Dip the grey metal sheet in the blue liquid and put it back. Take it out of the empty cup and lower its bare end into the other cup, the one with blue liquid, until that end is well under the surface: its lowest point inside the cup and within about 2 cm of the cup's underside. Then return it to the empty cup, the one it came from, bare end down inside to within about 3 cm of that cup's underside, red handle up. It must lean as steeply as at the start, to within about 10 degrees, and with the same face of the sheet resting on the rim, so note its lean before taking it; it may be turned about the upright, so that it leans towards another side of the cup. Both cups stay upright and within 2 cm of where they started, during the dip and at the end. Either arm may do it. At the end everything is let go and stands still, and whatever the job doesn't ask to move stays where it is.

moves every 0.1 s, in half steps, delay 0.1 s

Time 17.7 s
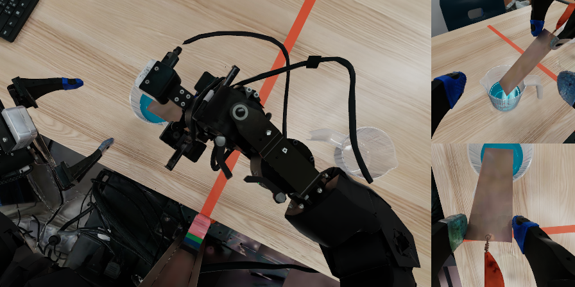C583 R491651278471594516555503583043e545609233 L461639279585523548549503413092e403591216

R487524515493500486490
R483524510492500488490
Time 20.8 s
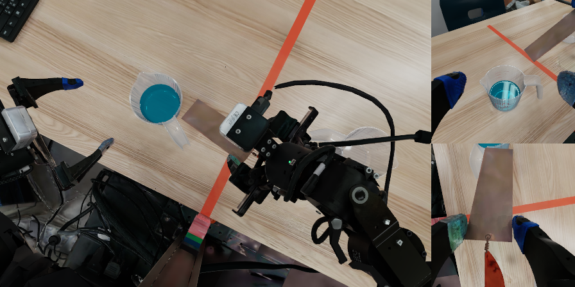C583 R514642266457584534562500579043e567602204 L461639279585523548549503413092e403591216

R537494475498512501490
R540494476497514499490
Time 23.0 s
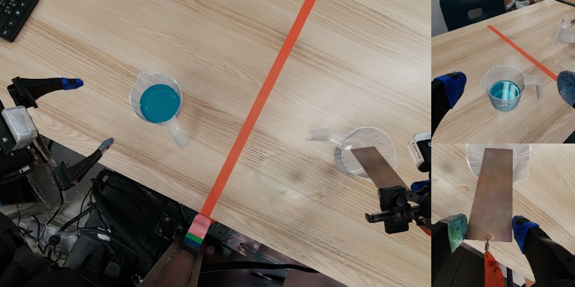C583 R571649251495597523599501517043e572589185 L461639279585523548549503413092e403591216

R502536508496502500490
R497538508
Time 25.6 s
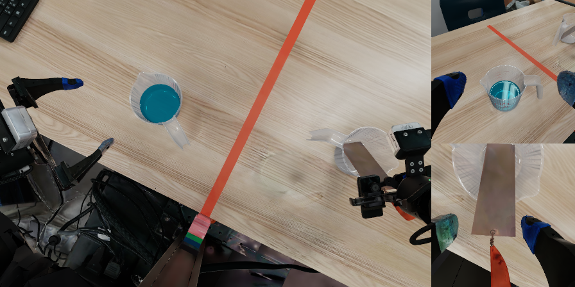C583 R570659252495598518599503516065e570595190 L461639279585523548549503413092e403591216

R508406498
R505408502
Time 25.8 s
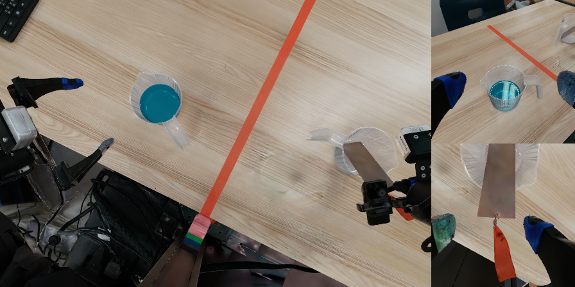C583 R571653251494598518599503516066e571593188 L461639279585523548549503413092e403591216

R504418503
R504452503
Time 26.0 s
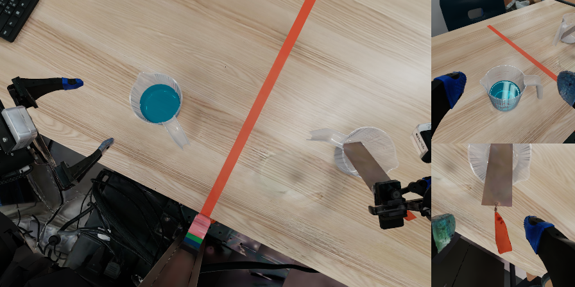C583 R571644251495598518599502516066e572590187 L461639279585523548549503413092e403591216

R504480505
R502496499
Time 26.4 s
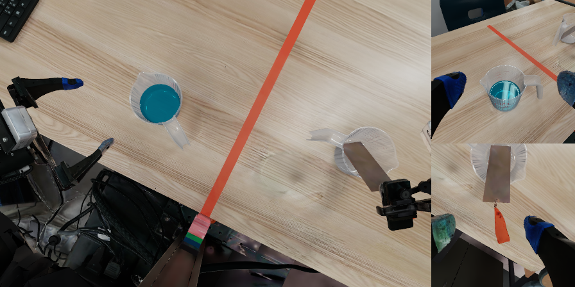C583 R571640251495598520599502516066e572589187 L461639279585523548549503413092e403591216

R502496499
R502496499
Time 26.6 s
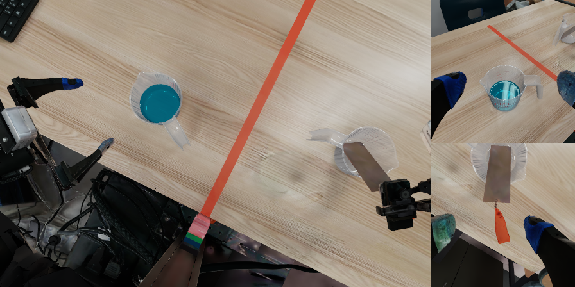C583 R571640251495598520599502516066e572589187 L461639279585523548549503413092e403591216

hold
hold
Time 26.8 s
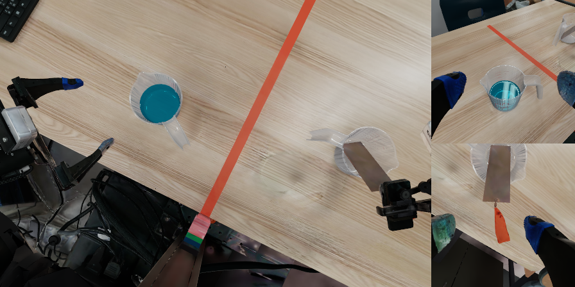C583 R571640251495598520599501516066e572589187 L461639279585523548549503413092e403591216

hold
hold
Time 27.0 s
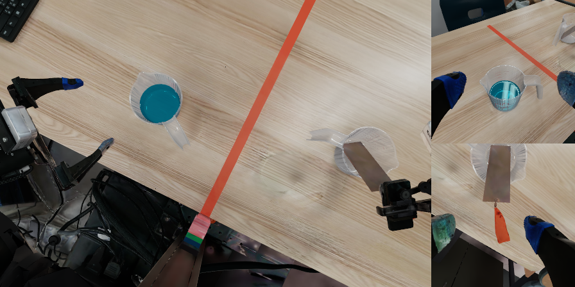C583 R571640251495598520599501516066e572589187 L461639279585523548549503413092e403591216

hold
hold
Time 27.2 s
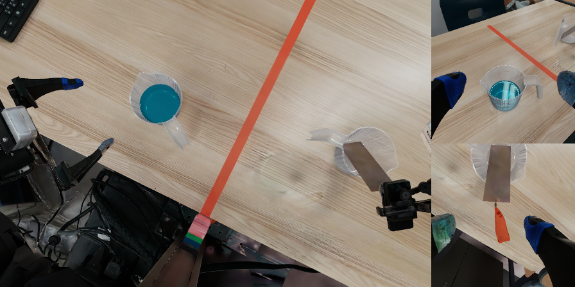C583 R571640251495598520599502516066e572589187 L461639279585523548549503413092e403591216

hold
hold
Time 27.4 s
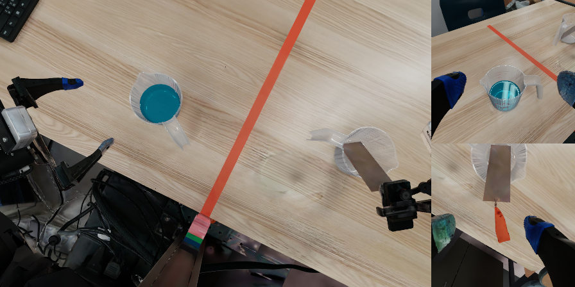C583 R571640251495598519599502516066e572589187 L461639279585523548549503413092e403591216

done
